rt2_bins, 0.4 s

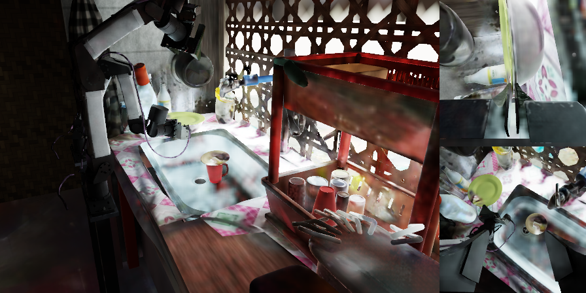R 369 -74 412, 70 56 -43, 55 -82 -16, 86. L 395 218 65, 80 58 -18, -16 -9 -98, 4. Camera -86 -1213 550, 42 83 -37, 89 -45 0

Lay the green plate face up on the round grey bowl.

0 128 128 128 128 128 128 1 128 128 129 129 128 128 255
